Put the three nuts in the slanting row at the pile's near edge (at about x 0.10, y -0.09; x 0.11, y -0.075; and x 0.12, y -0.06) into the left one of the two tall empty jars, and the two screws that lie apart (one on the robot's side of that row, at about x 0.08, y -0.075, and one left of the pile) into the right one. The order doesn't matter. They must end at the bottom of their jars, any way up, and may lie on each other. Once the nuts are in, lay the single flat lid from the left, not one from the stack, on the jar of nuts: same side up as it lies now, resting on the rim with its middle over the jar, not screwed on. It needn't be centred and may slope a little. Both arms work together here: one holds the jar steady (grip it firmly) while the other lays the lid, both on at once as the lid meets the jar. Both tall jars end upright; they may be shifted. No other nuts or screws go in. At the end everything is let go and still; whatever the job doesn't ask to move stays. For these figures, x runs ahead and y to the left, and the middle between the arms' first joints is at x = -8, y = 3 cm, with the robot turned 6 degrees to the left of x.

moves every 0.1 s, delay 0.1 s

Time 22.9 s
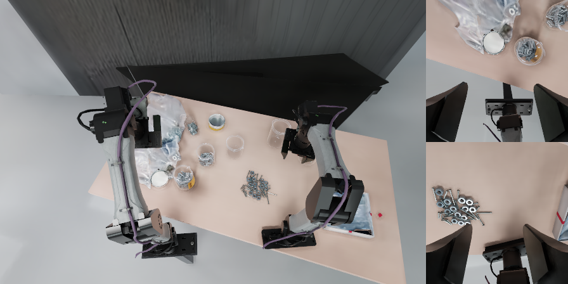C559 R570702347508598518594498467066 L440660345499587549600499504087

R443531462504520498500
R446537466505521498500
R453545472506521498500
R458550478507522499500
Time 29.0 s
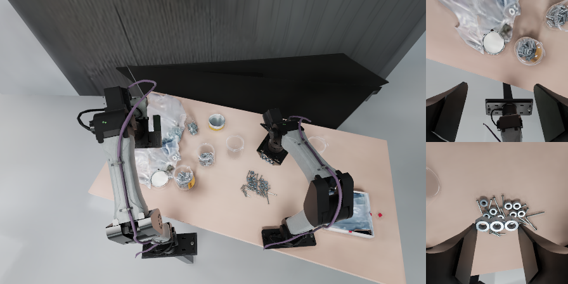C559 R556706360513596525580505440052 L440660345499587549600499504087

R529470561499491506490
R529477562499491506490
R529483562500491506490
R524489552500492506490
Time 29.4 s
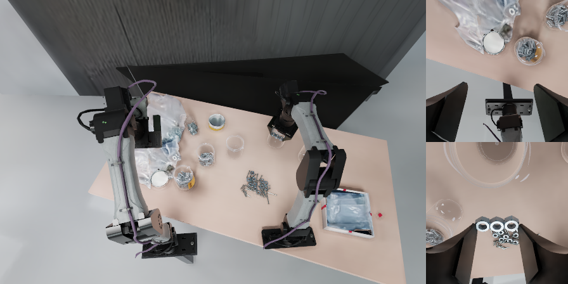C559 R567699385509596527581508442052 L440660345499587549600499504087

R520493543499493506490
R512495526498494505490
R506495515499495505490
R501496501498495504490
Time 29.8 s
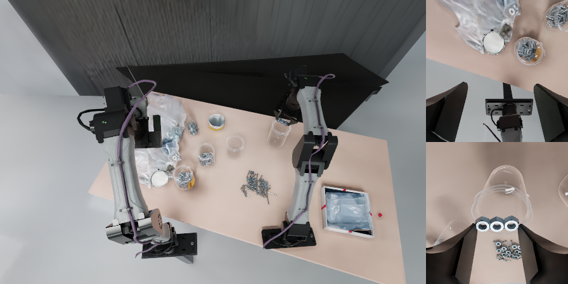C559 R574699398506596527583510445052 L440660345499587549600499504087

R499494498499496504490
R499494499500497504490
R499495500501498503490
R500496501501499503490
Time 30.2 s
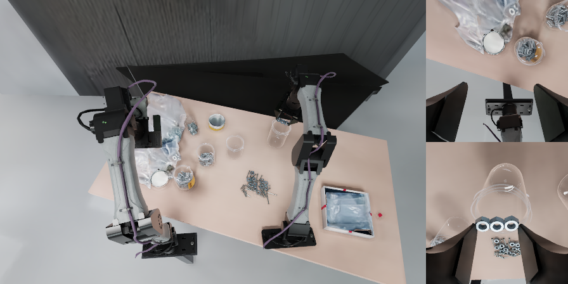C559 R573698397505597526584510447052 L440660345499587549600499504087

R500497502501499503490
R500497502501499503490
R500498502
hold
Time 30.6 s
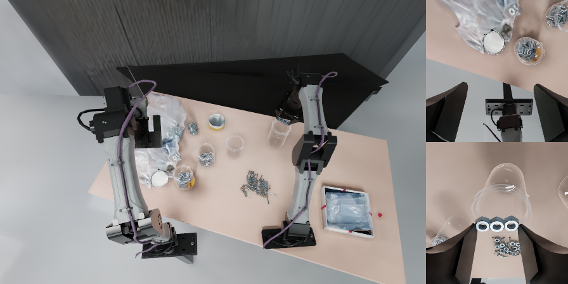C559 R574698398502596526584513447052 L440660345499587549600499504087

hold
hold
hold
hold
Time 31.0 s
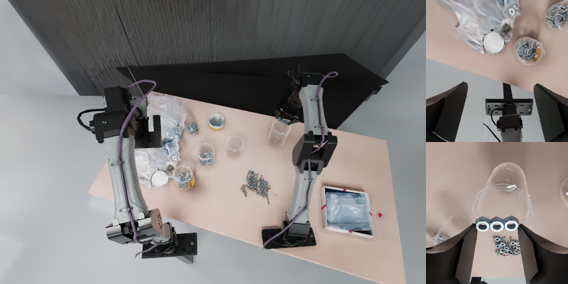C559 R573698398501596526584513448052 L440660345499587549600499504087

R500508500
R500516499
R500524498
R500521501
R501507507507500499490
R501495509510500499490
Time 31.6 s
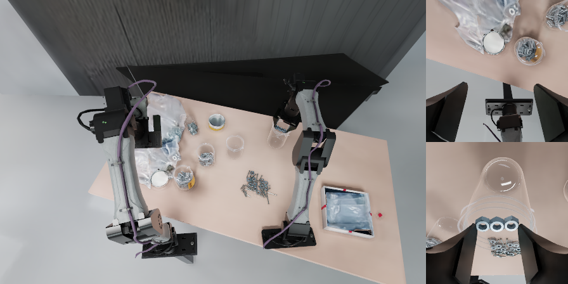C559 R573710395500598518584509447052 L440660345499587549600499504087

R501489507509500499490
R500489504507500499490
R500489504506500499490
R500489503506500499490
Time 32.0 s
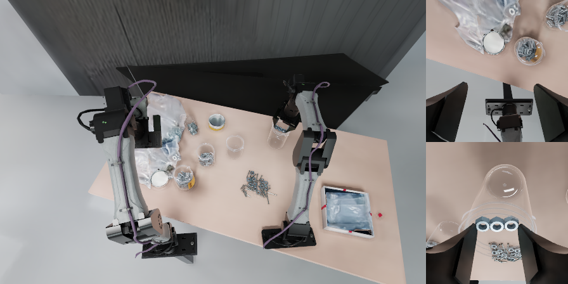C559 R573710396501598520584511447052 L440660345499587549600499504087

R500489503506500499514
R500489503506500499506
R500489503505500499505
R500493502503500499500
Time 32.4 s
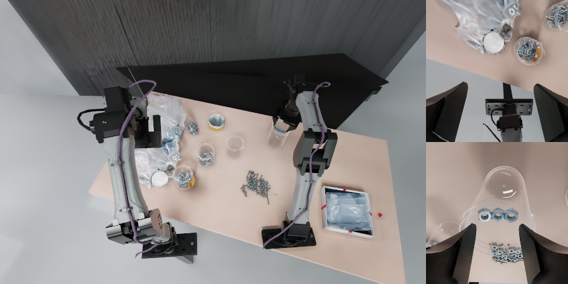C559 R573708397501597524584512448057 L440660345499587549600499504087

R500497500
R500498499
R500498498
R500485499 L498513498503499500483
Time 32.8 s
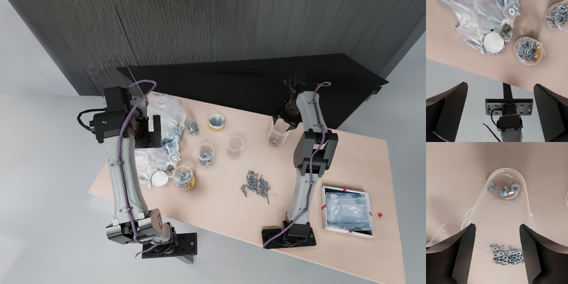C559 R573708397501597525584513448057 L440660345499587549600499504087

R500473499 L496527496506499500483
R500464497505499497500 L492543494511498501490
R499467492507497495500 L489545498519498502500
R498485482513494491530 L488546504524499503500
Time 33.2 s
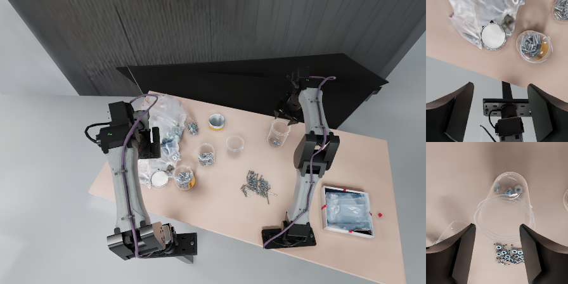C559 R573698398502595532585516449057 L439677338498588547600498508071

R499493481521491486530 L487545510527500503500
R499495489531489482518 L486544514528500504500
R500490506539487479500 L486543516528501504500
R502489516543488479500 L489539517526501505500
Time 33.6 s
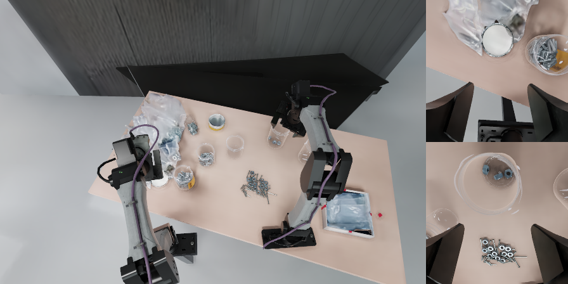C559 R572699383508587548591514461087 L436699334495580560599497512071

R503488518544488478500 L490535518524502505500
R503486518545488479500 L493530520520503505500
R502482517545488479500 L494527519516503504500
R502485519543491481500 L497525519513503504500
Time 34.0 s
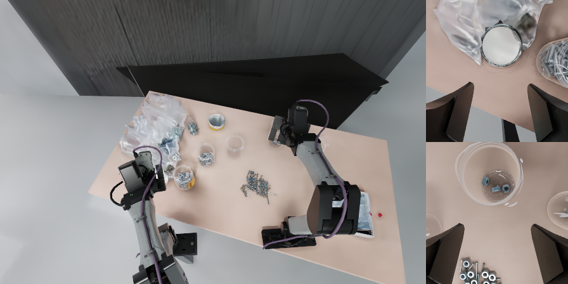C559 R572704378512564576597508478087 L435716334494572569599496513071

R501490521541493483500 L498525518512503504500
R501499523536496487500 L499524516510503504500
R502505523532498491500 L499521515509502503500
R501507524529500494500 L499514514508502503500
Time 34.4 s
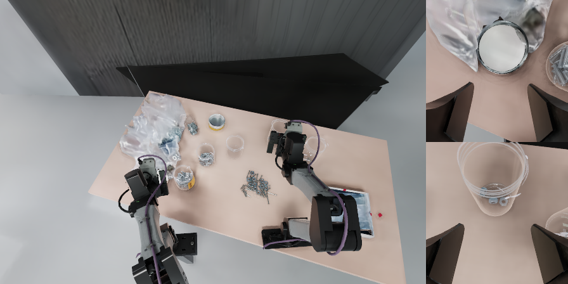C559 R572713378512540591599501487087 L435727334493570571599498512071

R501511522527500496500 L499508514508502503500
R500500519524501497500 L498500513508501503500
R500489518523501498500 L498495512507501502500
R500475518520501498500 L498494509505501502500
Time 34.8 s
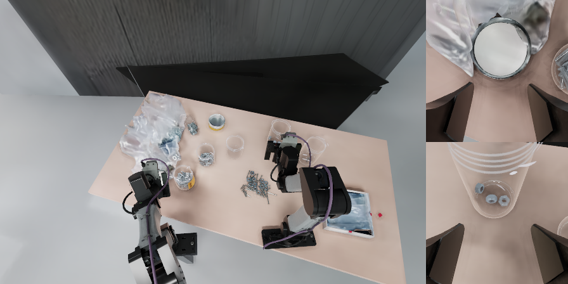C559 R572724380512529595599500487087 L435731336493568573599499511071

R500477514515501498500 L499496507504501501500
R500484509510501499500 L500497506503501501500
R499492506506501499500 L500497505503501501500
R499497505504501499500 L500498504
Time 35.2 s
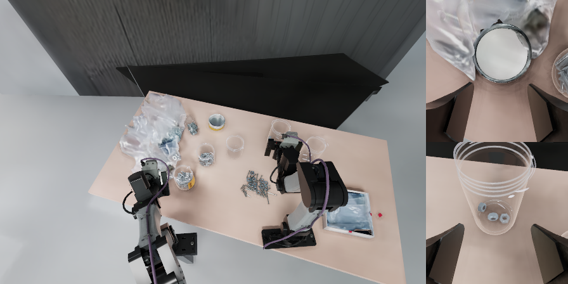C559 R572718383512518598599501487087 L435730337492566575599499511071

R499500504 L500499502
R500501503
R501499502
R501498502 L501501499
